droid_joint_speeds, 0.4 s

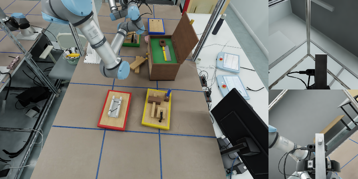R joints 34 -44 99 -12 122 65, 334 115 492, -11 98 -16, 73 -3 -69, 41. L joints -21 -102 -111 -216 -74 -58, 344 170 498, 39 -80 46, -73 4 69, 20. Camera 415 -1131 1006, -2 57 -82, 100 5 1

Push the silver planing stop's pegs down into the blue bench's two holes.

[0.02, -0.02, 0.02, 0.01, 0.02, 0.02, 0.54, 0.00, 0.00, 0.00, 0.00, 0.00, 0.00, 1.00]
